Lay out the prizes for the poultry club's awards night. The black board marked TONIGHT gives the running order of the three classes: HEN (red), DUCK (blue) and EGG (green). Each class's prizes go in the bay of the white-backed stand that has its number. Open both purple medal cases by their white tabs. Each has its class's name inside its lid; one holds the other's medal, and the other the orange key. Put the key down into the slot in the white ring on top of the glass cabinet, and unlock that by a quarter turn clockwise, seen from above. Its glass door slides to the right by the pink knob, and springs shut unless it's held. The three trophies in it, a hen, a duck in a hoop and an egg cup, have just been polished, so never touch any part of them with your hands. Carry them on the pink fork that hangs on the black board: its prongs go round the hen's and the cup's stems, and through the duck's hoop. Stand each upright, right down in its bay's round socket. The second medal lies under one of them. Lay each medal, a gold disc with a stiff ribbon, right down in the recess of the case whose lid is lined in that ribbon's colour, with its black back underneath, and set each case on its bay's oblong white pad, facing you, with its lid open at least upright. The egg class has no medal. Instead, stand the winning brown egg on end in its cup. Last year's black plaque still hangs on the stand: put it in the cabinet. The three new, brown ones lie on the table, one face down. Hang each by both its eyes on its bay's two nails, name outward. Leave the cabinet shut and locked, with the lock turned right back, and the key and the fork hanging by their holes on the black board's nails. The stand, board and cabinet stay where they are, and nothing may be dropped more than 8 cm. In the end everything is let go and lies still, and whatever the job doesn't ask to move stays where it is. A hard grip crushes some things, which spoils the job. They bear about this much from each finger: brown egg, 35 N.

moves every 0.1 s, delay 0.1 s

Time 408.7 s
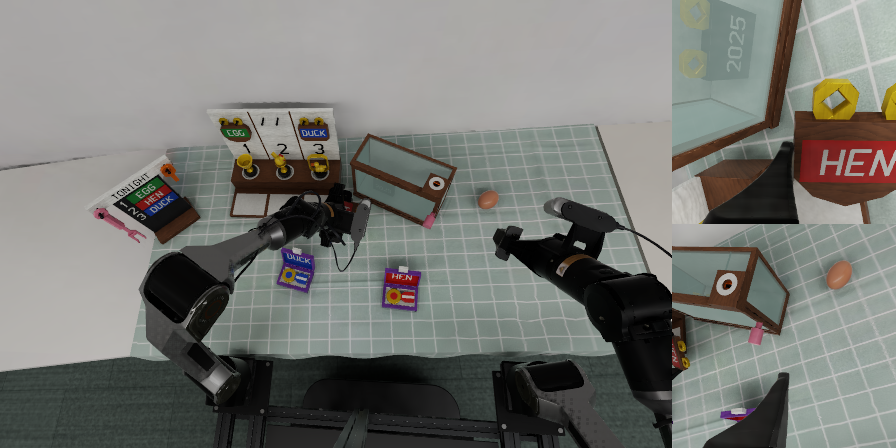C566 R565655304491579561592530475087 L486699342529585544480550416069

L471458534509455459490
L466456535510455458490
L463454533511458459490
L461454531512461460490
L461454529513466463490
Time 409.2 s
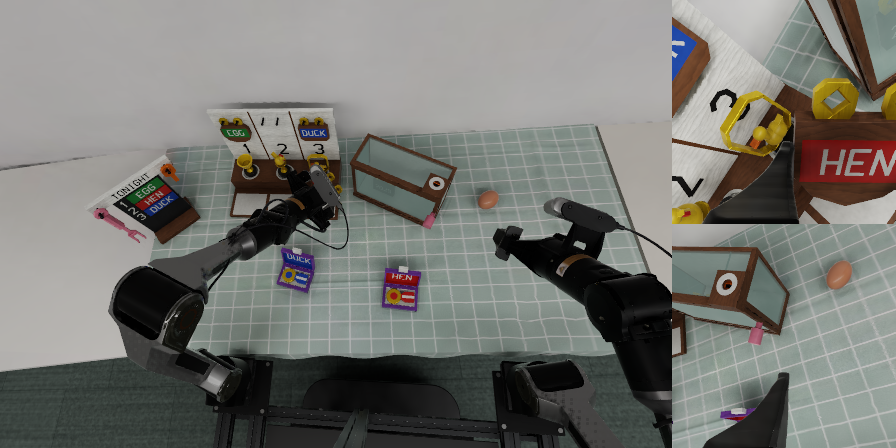C566 R565655304491579561592530475087 L474686354532563571555548432069

L460455527513469466490
L461455527514472468490
L460454527515473469490
L457453527517474469490
L453452528519474468490
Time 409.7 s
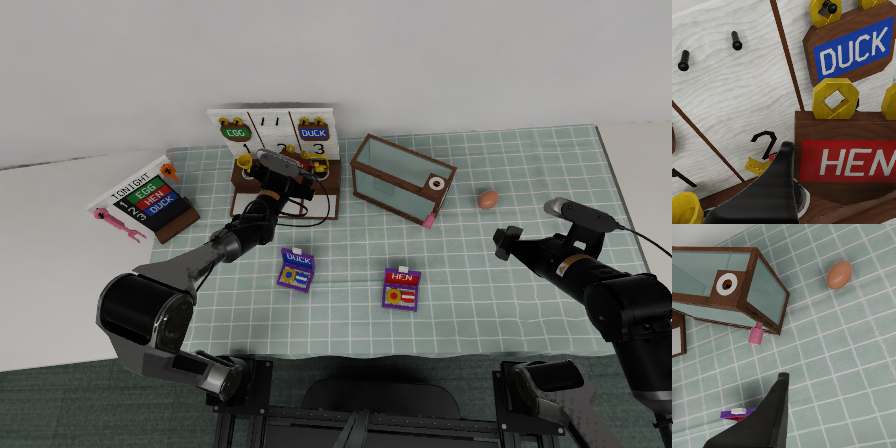C566 R565655304491579561592530475087 L458673365520539590592523469069

L465466529515481476490
L478481530511488484490
L490490522507494492490
L497492513505497496490
L499490507504499497490
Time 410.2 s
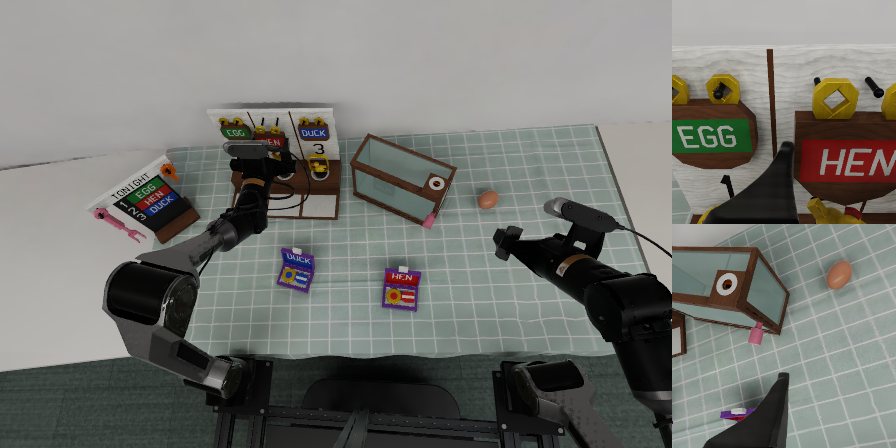C566 R565655304491579561592530475087 L447667375507525597600502492069

L500488506504499498490
L500488505504499498490
L500489505504499499490
L499489505504499499490
L499489505504499498490
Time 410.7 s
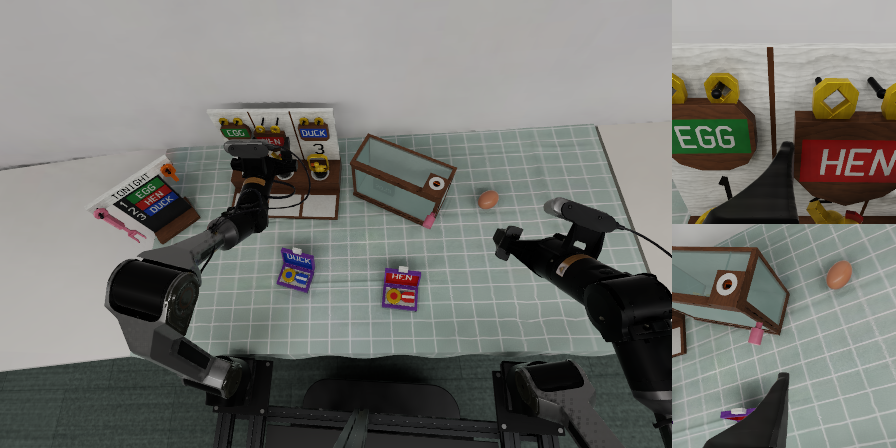C566 R565655304491579561592530475087 L447667376507524597600501492069

L500488504504499498490
L500487504504499498490
L500488504504499499490
L499488504504499499490
L499488504504499499490
L500488504504499499490
L499488504504499499490
L500487504504499499490
L500488504504499498490
L500488504504499498490
L500488504504499499490
L500488504504499499490
L500488504504500499490
L500488504504499498490
L499488504504499499490
L500488504504499499490
L500488504504499499490
L500488504504499498490
L500488504504499498490
L500488504504499499490
L500488504504499499490
L500488504504499499490
L500488504504499498490
L500488504504499498490
L500488504504499498490
L500488504504499499490
L500488504504499499490
L500488504504499499490
L500488504504499498490
L500488504504499498490
L500490503503500499490
L500492502
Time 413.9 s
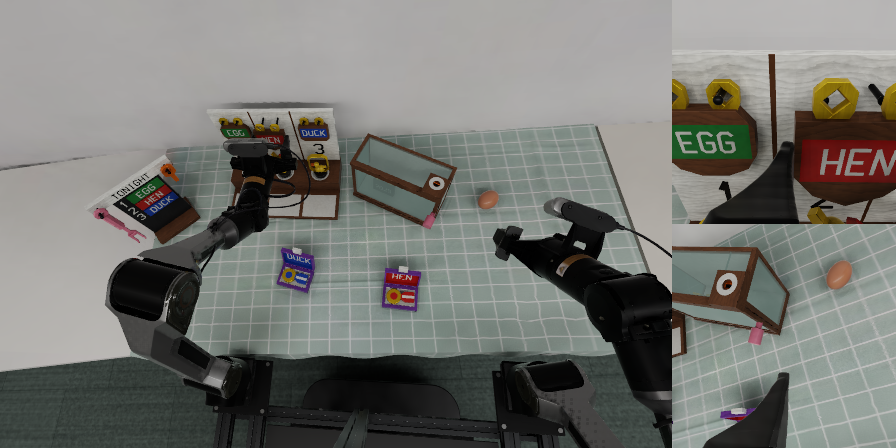C566 R565655304491579561592530475087 L447666376507523597600500493069

L500493502
L500493502
L501493502
L501492502
L500492502
L500493502
L500493502
L500493502
L500492502
L500493502
L500493502
L500493502
L501493502
L501493502
L500493502
L500494502
L500494502
L500494502
L500494502
L500494501
L500495501
L500495501
L500495501
L500495501
L500495501
L500495501
L500496501
L500496501
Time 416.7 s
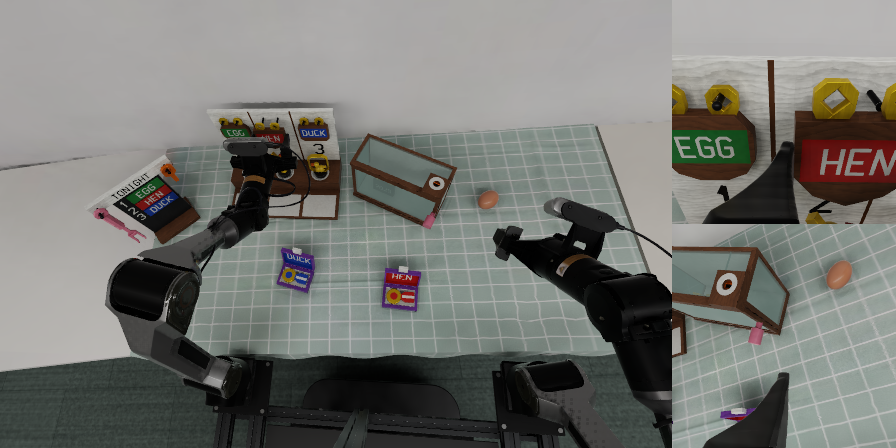C566 R565655304491579561592530475087 L447665377507522597600500492069

L500497500
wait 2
L500501501
L500504502
L500507503
L500510504
L501509503
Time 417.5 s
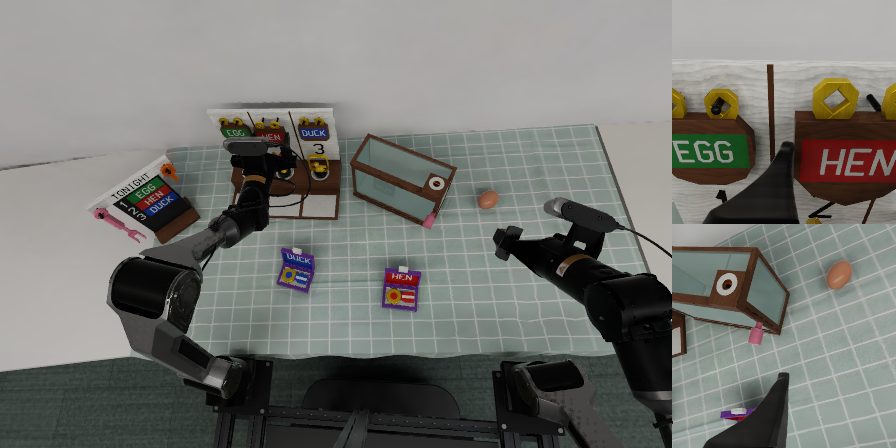C566 R565655304491579561592530475087 L447665378507521598600500492069

L501508503
L500509503
L500508503501500500490
L500506502
L500503501
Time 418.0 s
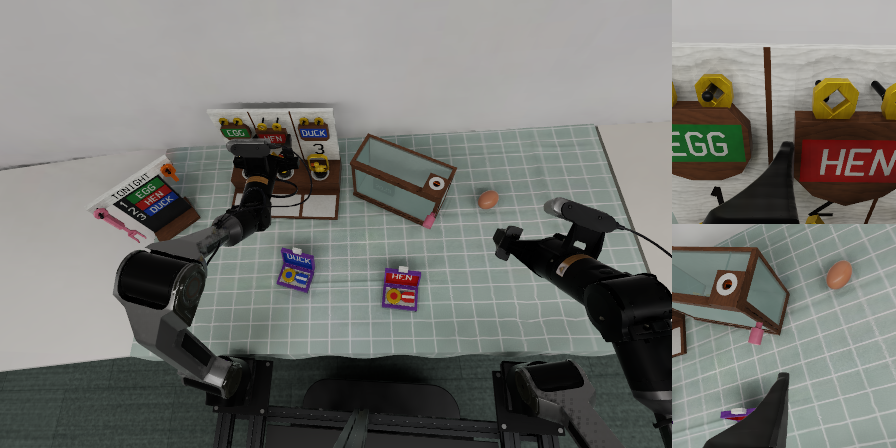C566 R565655304491579561592530475087 L447668379508520598600500492069

L500503500
L500504500
L500504500
L500504500
L500504500
L500504500
L500503500
L500502500
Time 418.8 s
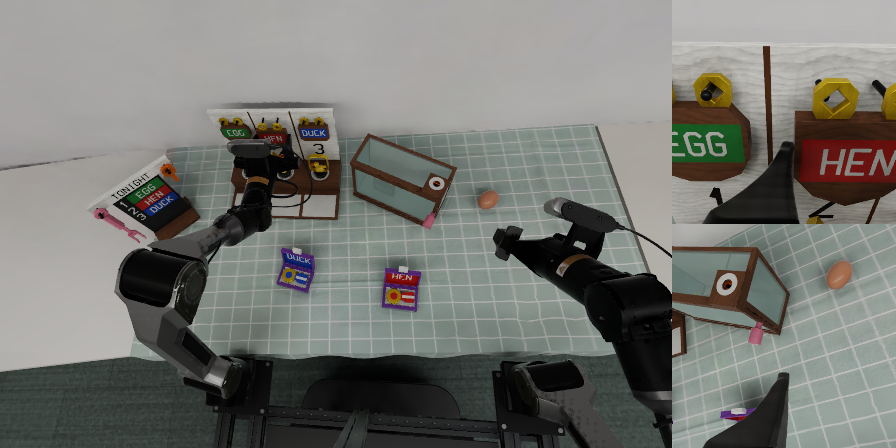C566 R565655304491579561592530475087 L447668379508520598600500492069

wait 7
L499501500
L499501501
L499501501
L499501502
hold
hold
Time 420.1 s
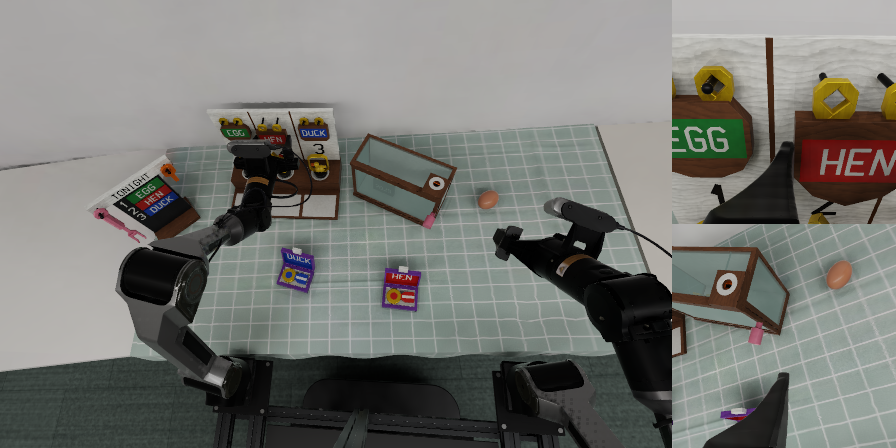C566 R565655304491579561592530475087 L447669379507520598600500492069

L501498501
L501498501
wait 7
L500500501
L500500502
L500499503
L500500504
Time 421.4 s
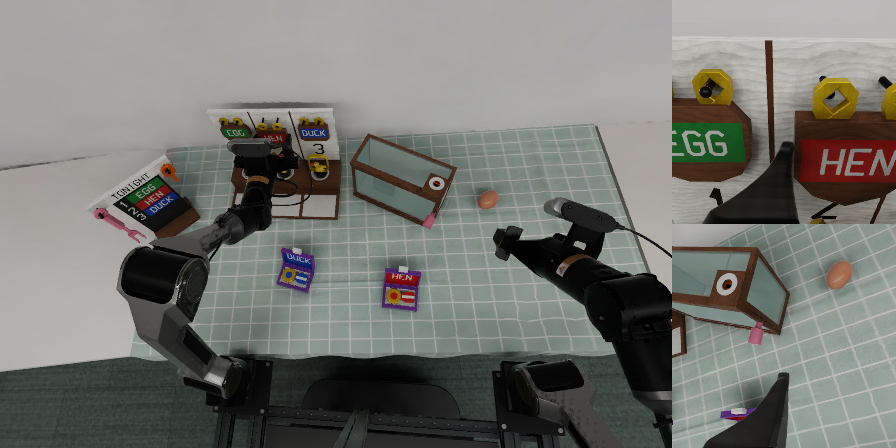C566 R565655304491579561592530475087 L447669380508520598600500492069

L501500504
L501502504
L501501504
L501501504
L500501502
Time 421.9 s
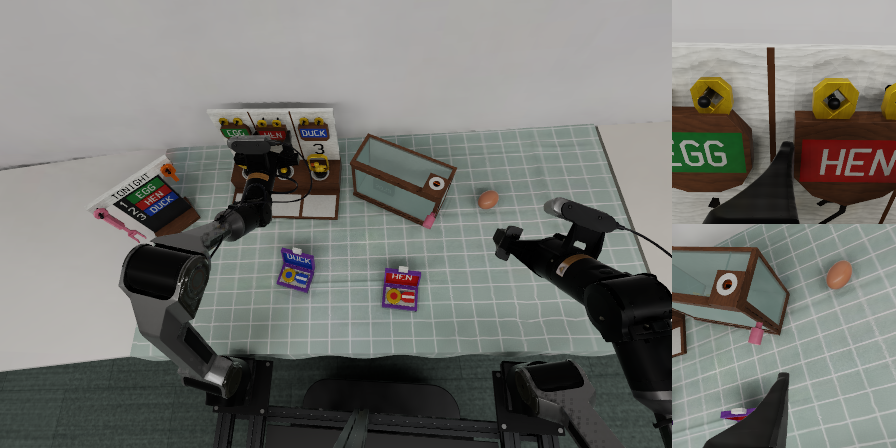C566 R565655304491579561592530475087 L447669382507519598600500493069

hold
hold
L501502500
hold
hold
L500502500
L499502500
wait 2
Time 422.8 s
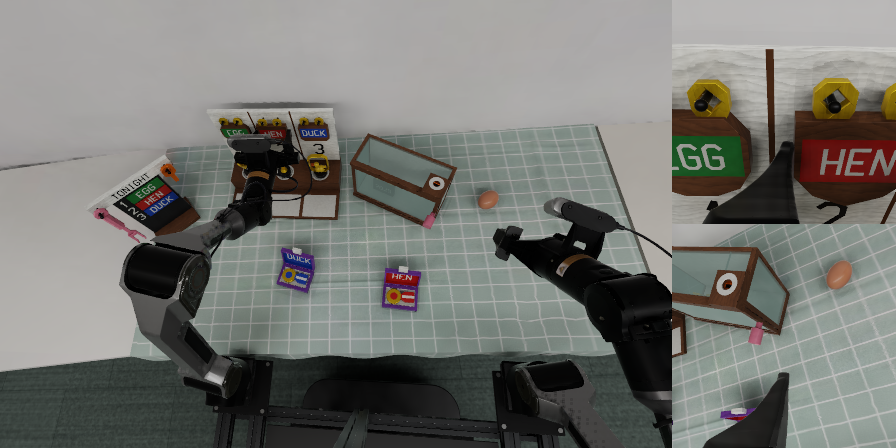C566 R565655304491579561592530475087 L447669382507519598600499493069

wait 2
L501501502
L501501504
L501500505
L500500504
L500501503
L500502501
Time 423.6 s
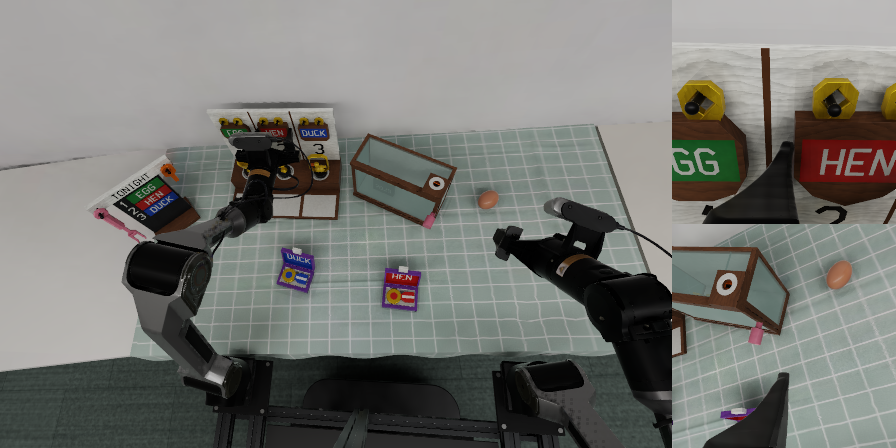C566 R565655304491579561592530475087 L448669384508520598600499492069

hold
L500502500
L499501500500500500518
L499501500500500500518
L500500500500500500515
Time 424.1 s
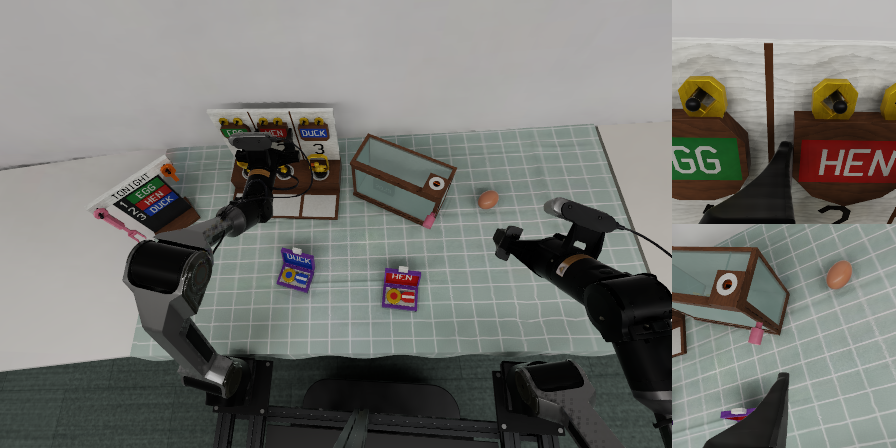C566 R565655304491579561592530475087 L447670384507520598600499493078

hold
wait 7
R502503515495505501500 L499498489
R503505531489510501500 L499496478
R504510543486514502493 L498489466
R505516547484516501493 L499482461
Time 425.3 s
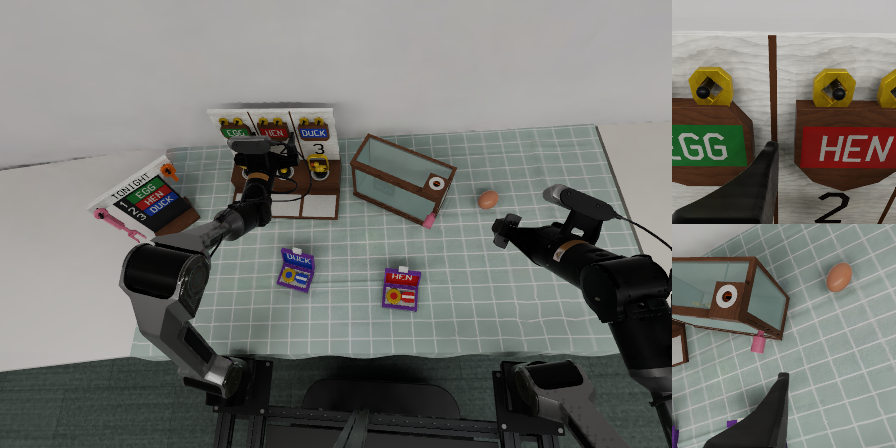C566 R565655310493582557590530468086 L446670380507522597600500493086

R506524548484516499493 L500484472
R507528548484516499500 L501490485
R508535547485516498495 L501495494
R508538545485516497500 L502497496
R509545543485517496494 L502497497
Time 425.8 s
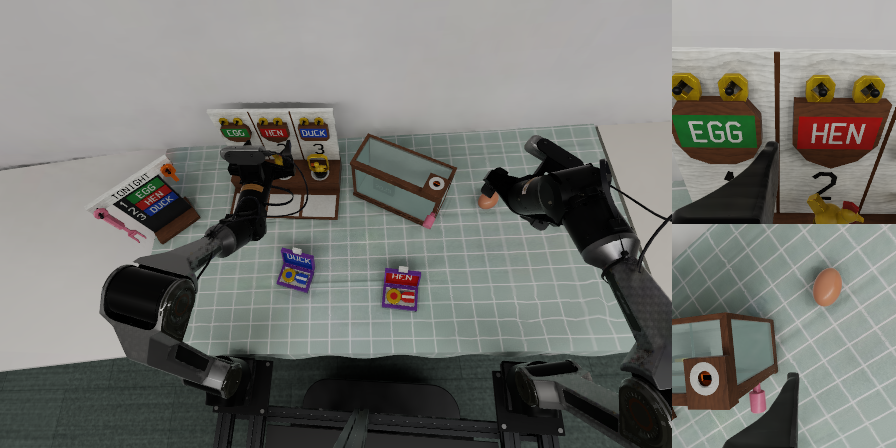C566 R567665331503593538579521443076 L446666373507521598600500493086

R510549542486517496495 L502498497
R510556539486517495494 L502498497
R511562537486517495500 L501498497
R511557526490512495500 L502498497
R511550515493508496500 L501498497
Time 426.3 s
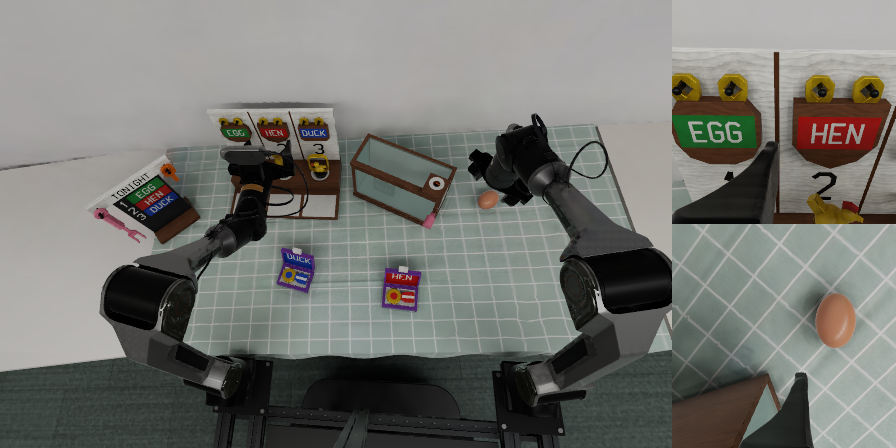C566 R570687349513598518564505424067 L446665373507521598600500493086

R508530507497504497500 L501497497
R505514506 L501497497
R503504504 L501498497
R503501503 L501498497
R503502502 L502498497
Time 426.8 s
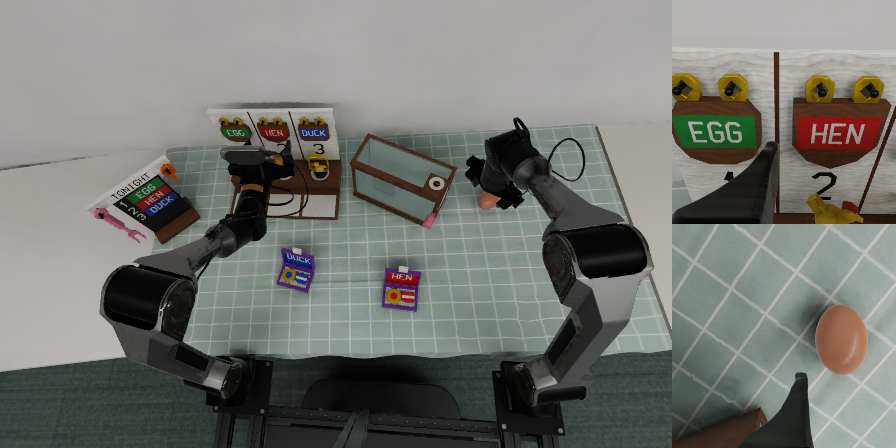C566 R572697350516598512560500420067 L446665373507521598600500493086

R503502502 L501498497
R503502502 L501498497
R503502502 L502497497
R503502502 L501498497
R502502501 L501498497
R501502501 L502498497
R501502501 L501498497
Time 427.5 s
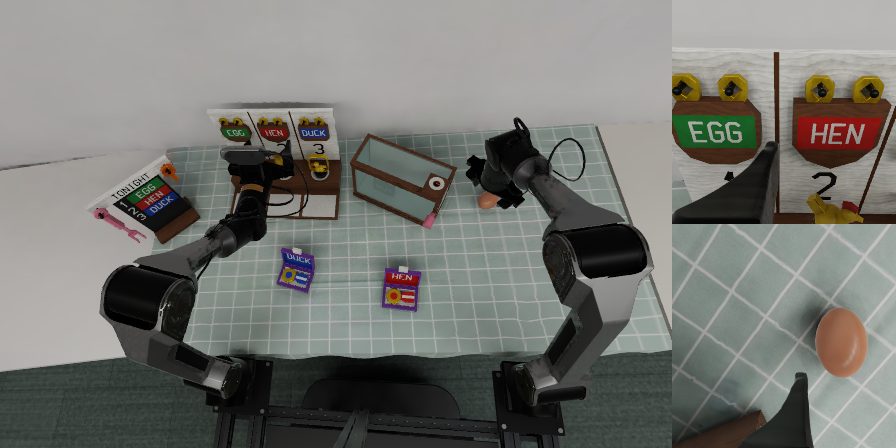C566 R572697351516598512560500420067 L446665373507521598600500493086

R501502501 L501498497
R501502501 L501498497
R501502501 L501498497
L501498497
L502497498
L502498499
L501499499
hold
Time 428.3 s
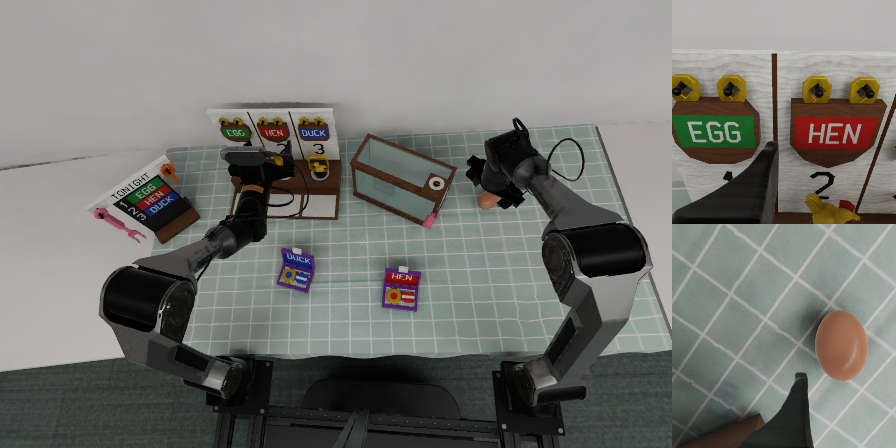C566 R572698351517598512560500420067 L446665372507520598600499493086

hold
R502510501500497500500
R504519502500494500500
R506524502499492499500
R506521500498493499500
R505517499499495499500
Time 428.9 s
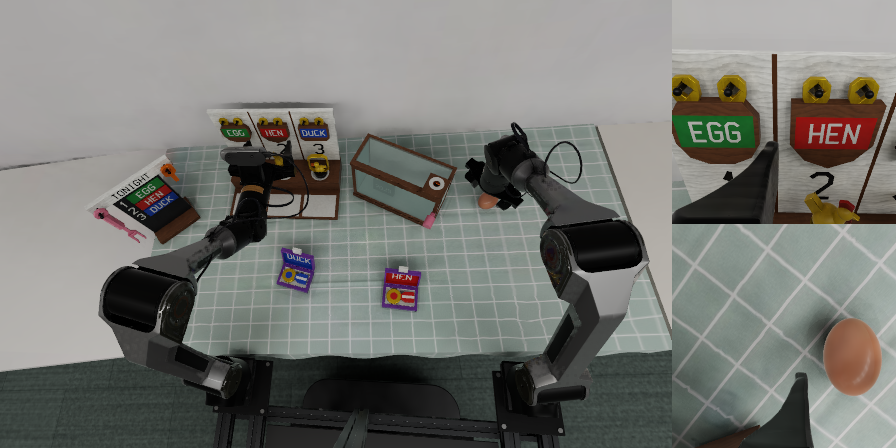C566 R573702352516598514564500423067 L446665372507520598600499493086

R504515498499496500500
R504514498499496500500
R504513498499496499500
R503511497499497499500
R503510497
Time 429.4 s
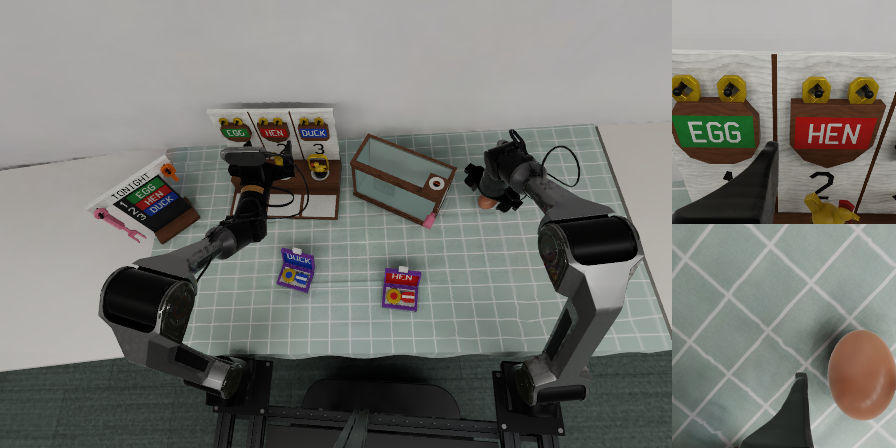C566 R574707353516598515568501426067 L446665372507520598600499493086

R503511497
R503510498
R503508497
R503505496
R502503496
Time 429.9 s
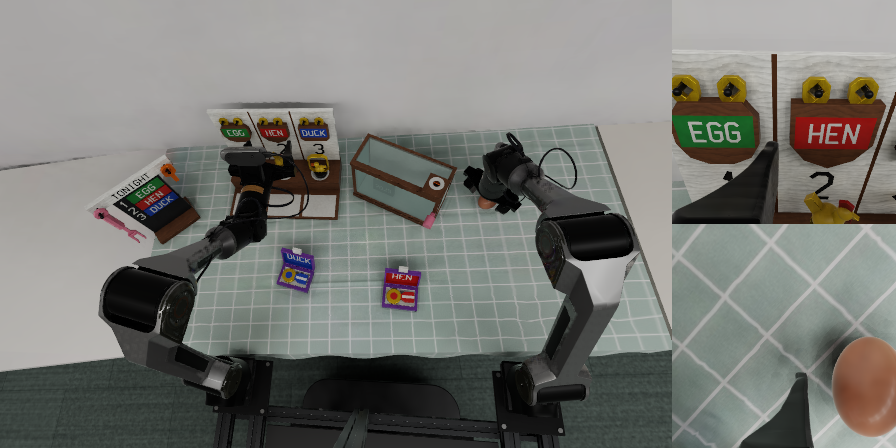C566 R575710354516598515568500427067 L446665372507520598600499493086

R502503496
R502503496
R502503496
R502503496
R502503496
R501502497
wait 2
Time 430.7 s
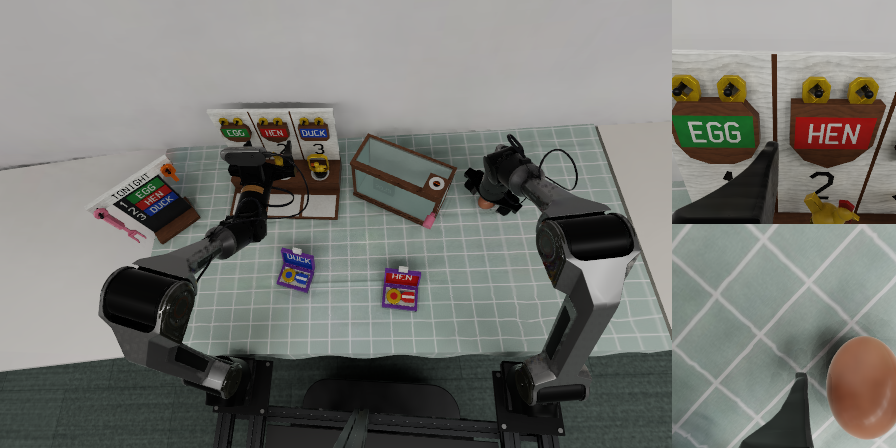C566 R575711353516598514569500427067 L446665372507520598600499493086

hold
R500499500500500500495
R500499500500500500495
R500499500500500500492
R500499500500500500492
R500499500500500500492
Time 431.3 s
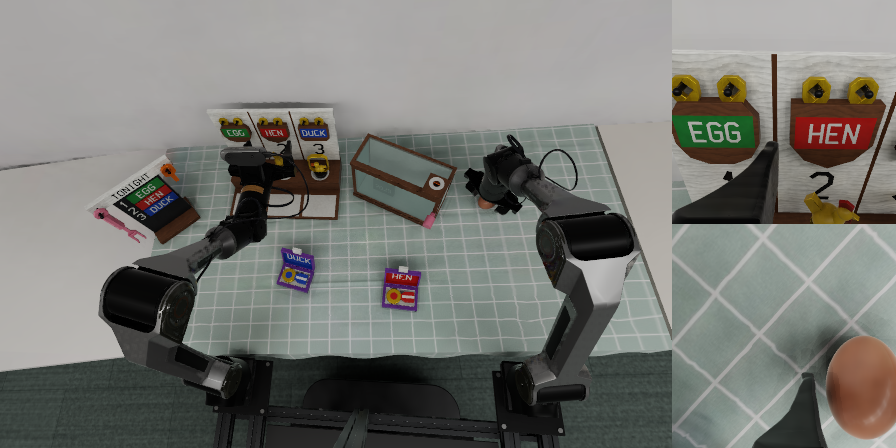C566 R575711353516598514569499427058 L446665372507520598600499493086

R500499500500500500492
R500500500500500500492
R500500500500500500492
R500500500500500500492
R500500500500500500492
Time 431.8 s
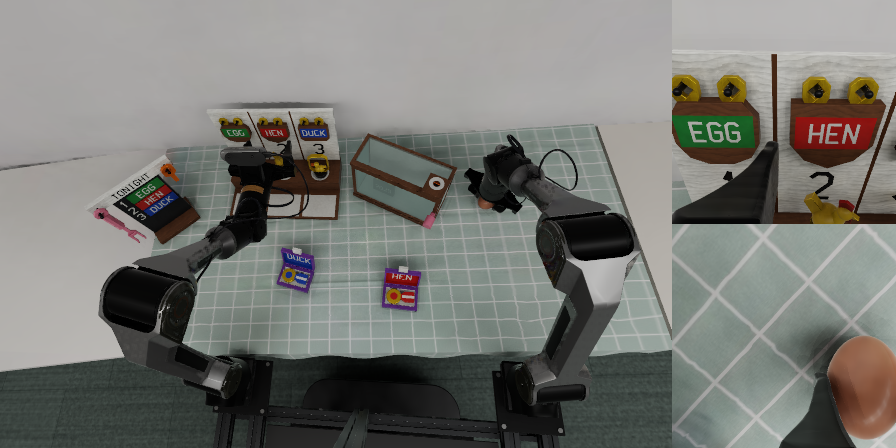C566 R575711353516598514569499427043 L446665372507520598600499493086

R500499500500500500492
R500499500500500500495
R500500500500500500495
R500500500500500500506
hold
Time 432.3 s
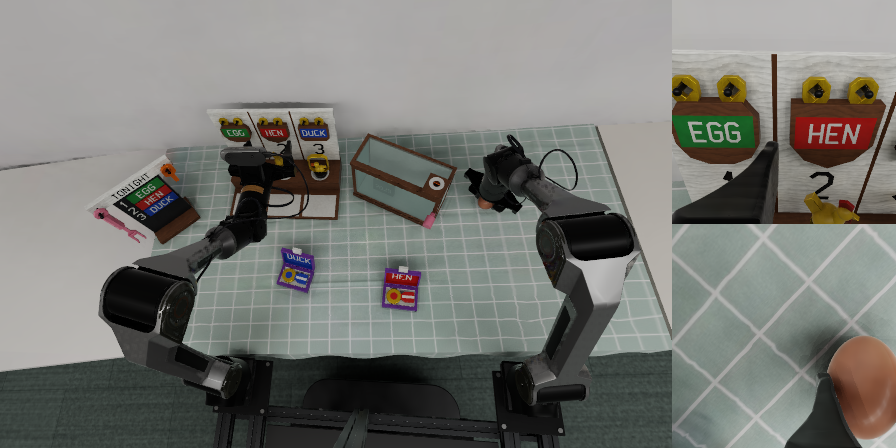C566 R575711353516598514569499428041 L446665372507520598600499493086

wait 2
R500490500
R500480499
R500463491
R499447483
R498440467502501501500
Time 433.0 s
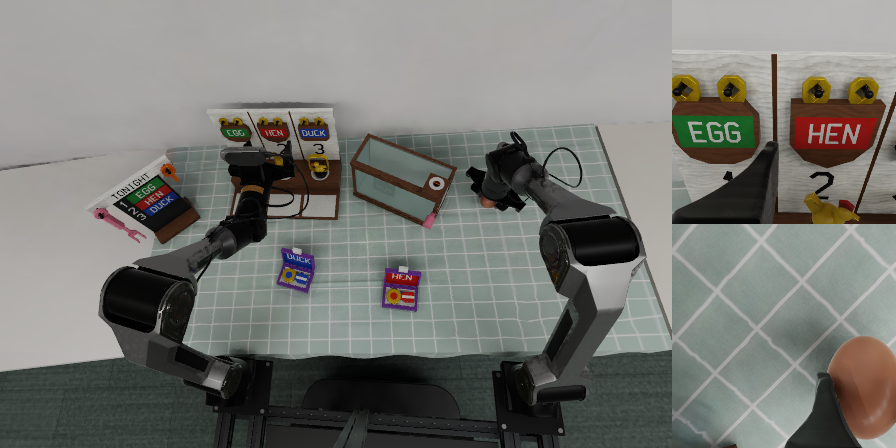C566 R576705351517598514570499428041 L446665372507520598600499493086

R497442453502500501500
R494454448501498501500
R492463450500496501500
R485473457499489501500
R479479462498483501500
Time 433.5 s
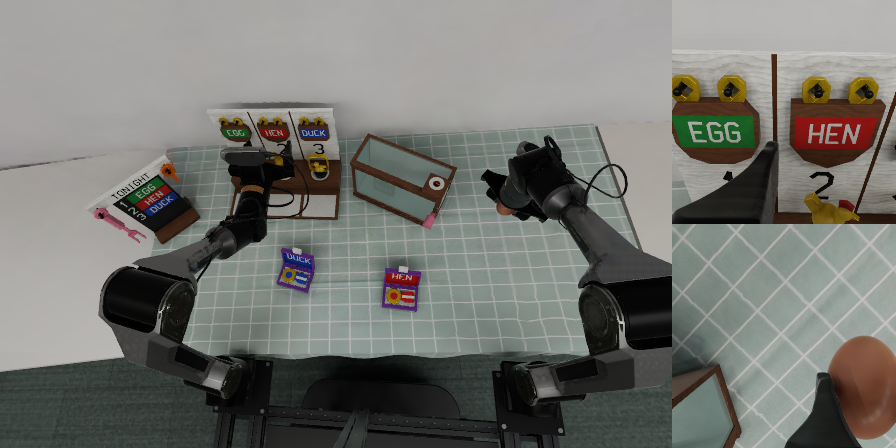C566 R575684335517597518572501430041 L446665372507520598600499493086

R471485468497473501500
R466488471496466501500
R458492476496457501500
R452494479496451501500
R450496481496449501500
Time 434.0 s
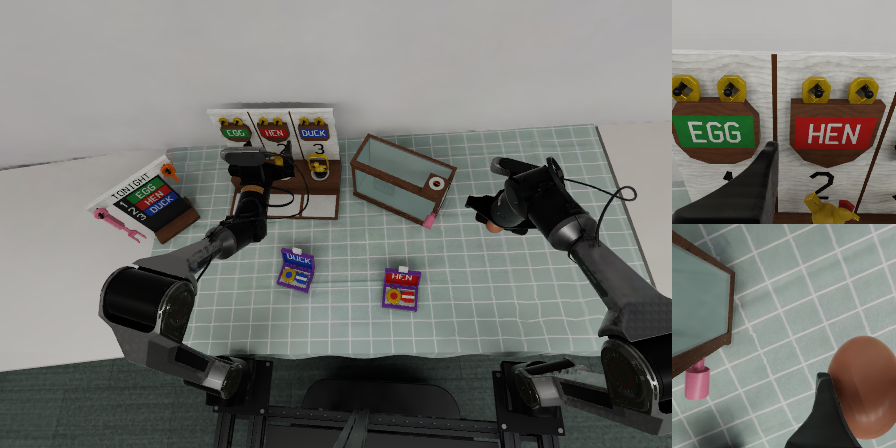C566 R564679324508598520594499467041 L446665372507520598600499493086

R451496482497450500500
R453496481498450501500
R453495480499451501500
R453494479501450502500
R453493477501449502500
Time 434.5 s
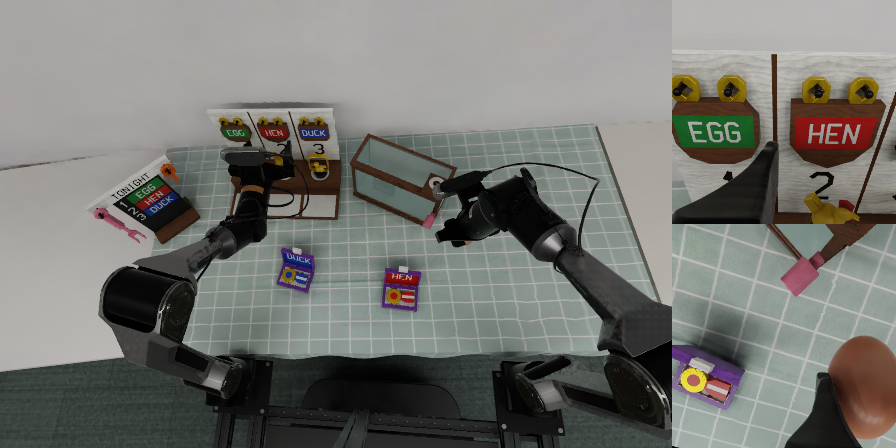C566 R546679318495598517593498537041 L446665372507520598600499493086

R452494478503449503500
R451494479503449504500
R451497486503455504500
R452500493503461504500
R454507502502470503500
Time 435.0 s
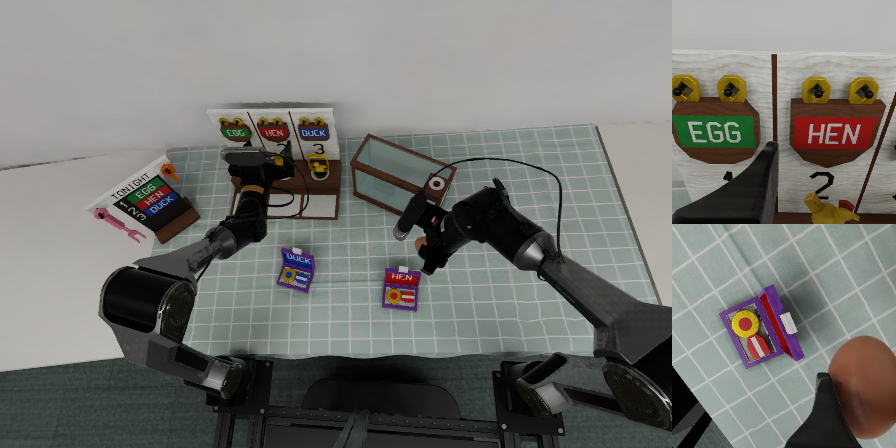C566 R529679310483598511547498588041 L446665372507520598600499493086

R456511509502477503500
R456520521501486503500
R456527529501492503500
R455538534500496502500
R455546536
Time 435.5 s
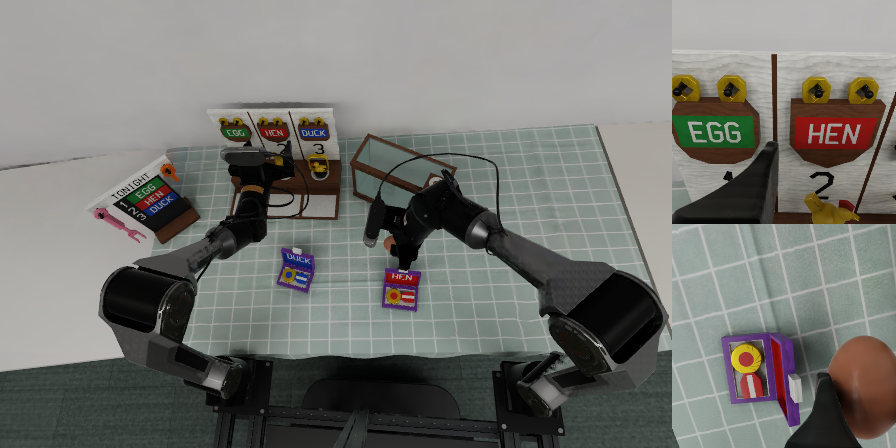C566 R514688317481598506522499597041 L446665372507520598600499493086

R465546526
R475543516
R484524507
R488509503
R491500500
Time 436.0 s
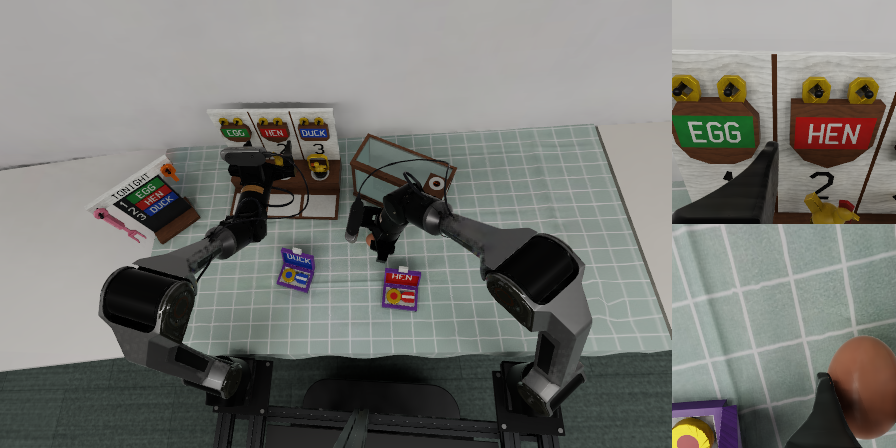C566 R506706326481598505521499598041 L446665372507520598600499493086

R492498499
R492498498
R492498498
R492498498
R492498498
R493498498
R494498499
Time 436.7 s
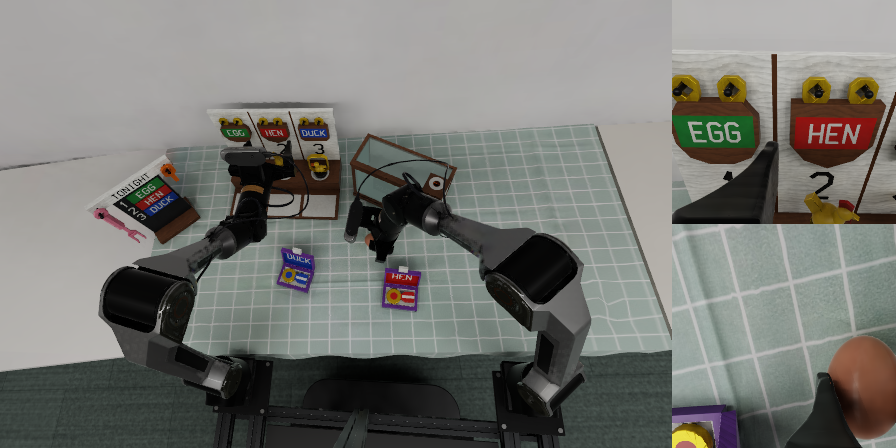C566 R505706326480598506521499598041 L446665372507520598600499493086

R496498500
R497498501
R497499501
R497499500
R497498501
R497498501
R497499501
R497498501
R497498501
R497498501
R497502501
R497505500500500503500
R497508500500500504500
R499509500500500504500
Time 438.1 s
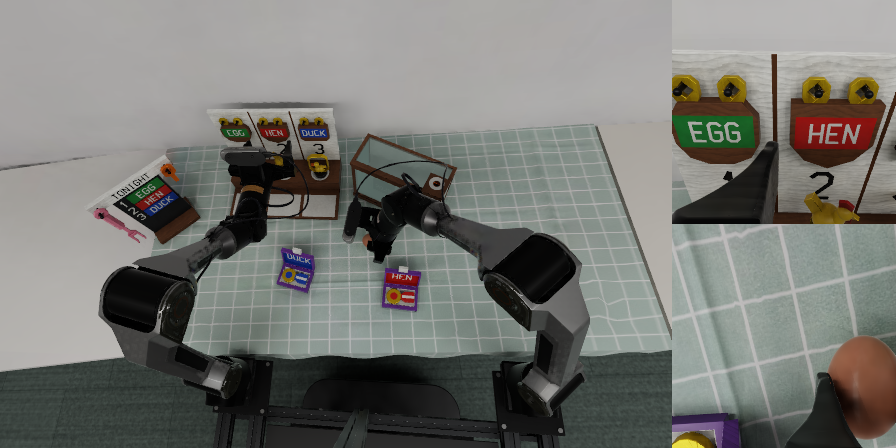C566 R503707326478597506521499598041 L446665372507520598600499493086

R500511499500500503500
R502508500
R502506501
R503504501
R503504501
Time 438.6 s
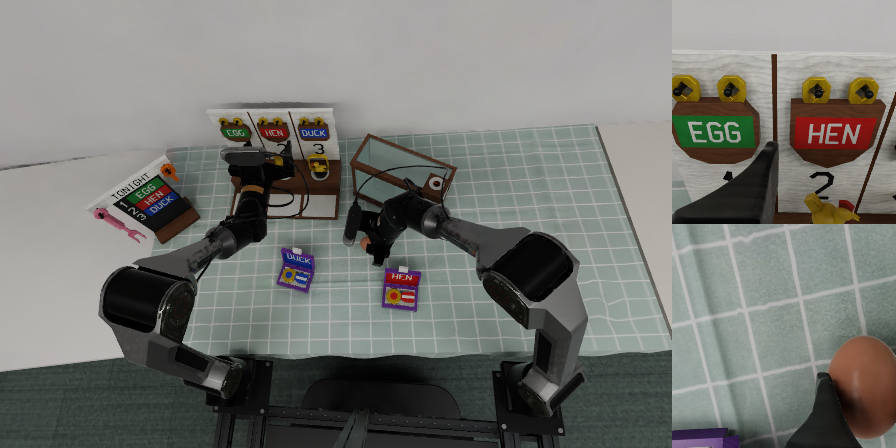C566 R502709325475597506520499598041 L446665372507520598600499493086

R503504500
R503504500
R503503500500501500525
R503503500500501500525
R503503500499501500514
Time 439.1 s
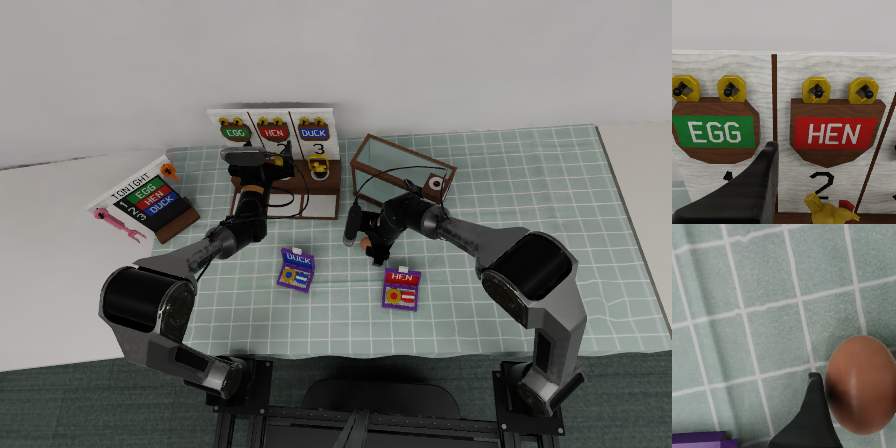C566 R502710325474596506520499598058 L446665372507520598600499493086

R503502500
R503502499
R504502499
R504502500
R504502500
R504502500
R504502499
R503502499
R503502499
R503502499
R503502499
R503502499
R503502499
R502502498
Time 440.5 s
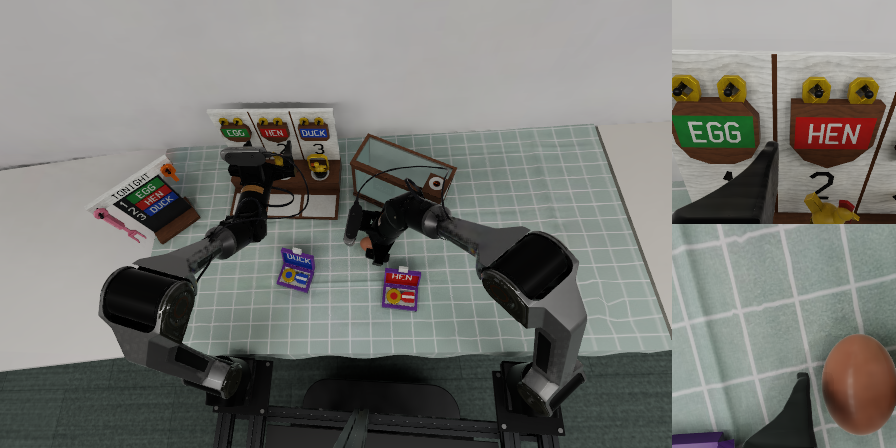C566 R502710326474596507521499598065 L446665372507520598600499493086

R502502498
R501502498
R501501498
R501501498
hold
R505483498 L512511497490500487496
R510466497 L523522494480501474500
R518445495501501501500 L533530488472500464493
R524431496504503502500 L537531484468498460494
R532426494506505503500 L539529478466496461492
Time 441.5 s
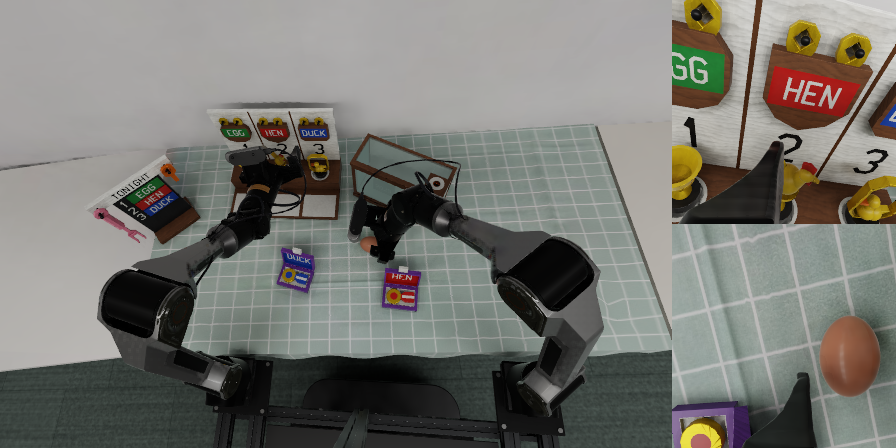C566 R506700324473596506522500598065 L453671369515537592596473496079

R540428490507507503500 L539528474465494462495
R546435483508508503500 L539526470463491465493
R548439479508509503500 L540525467461490467495
R548446475509509503500 L540523465460488471500
R547450473509510503500 L540522464459487473500
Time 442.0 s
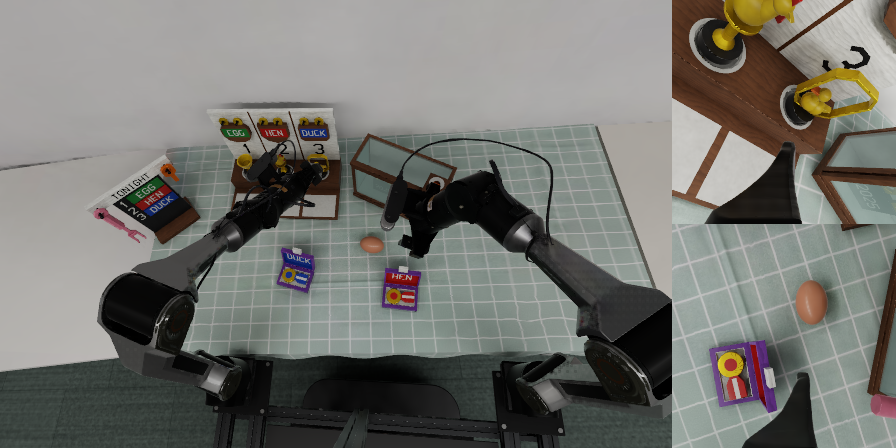C566 R521671319468593519532491594065 L468682358532567567571436530068

R547457468509510503500 L539523463457485478500
R548461465509511503500 L538525461456485481500
R550470467509514502500 L537523458454483484500
R551478470509518502500 L536521457453483488500
R552489482509524501500 L535517454452482492500
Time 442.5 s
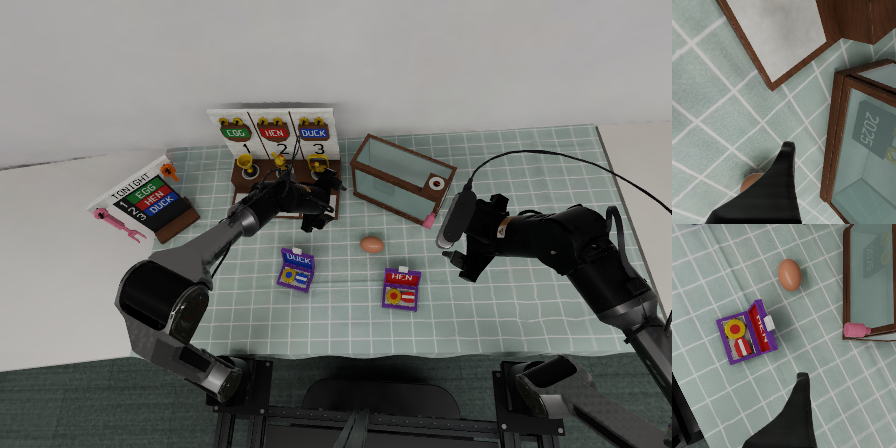C566 R540654306467587537547481586065 L483689344542585531541451577068

R552498491508529501500 L533515451451481496500
R558505502509536502500 L527518459461485499500
R563508510512542503500 L522523469472490501500
R544504511510530502500 L513518482485495501500
R523499508507516501500 L506510491492498501500
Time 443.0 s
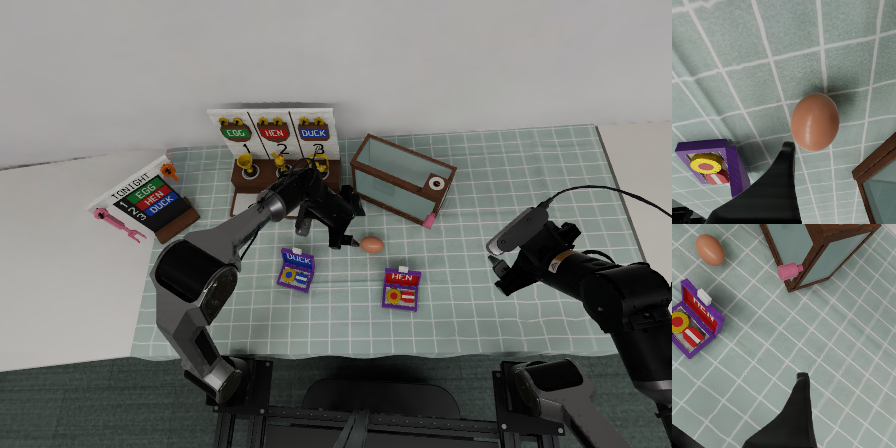C566 R562656303487582556580476555065 L494696330543590495521495598068

R508495505505505500500 L502504496496499500500
R504494503504502500500 L501503497497500500500
R503495503503501500500 L500503497497500500500
R502495503503501499500 L500503497497500501500
R501495502503500499500 L500503497497500501500
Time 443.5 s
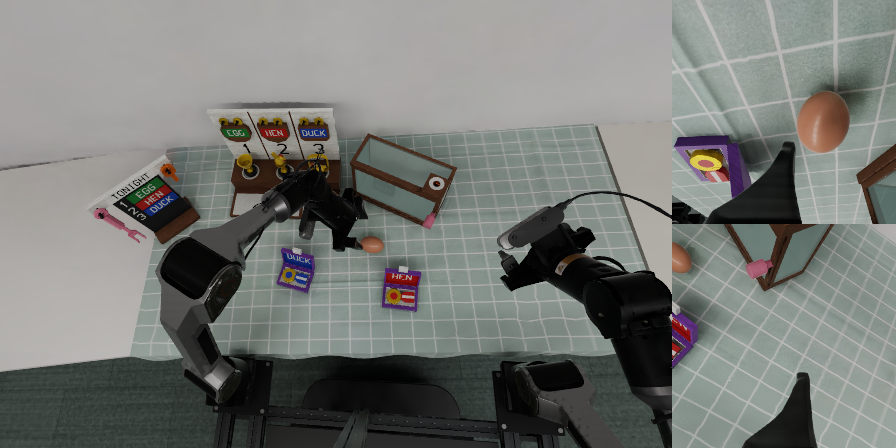C566 R565656304491580559585475547065 L495697329544590494519497598068

R501495502503500500500 L500503497497500501500
R501495502503500500500 L500503497497501501500
R501495502503500500500 L500503497497501501500
R501495502503500500500 L499503496497501501500
R501495502503500500500 L499504496497501501500
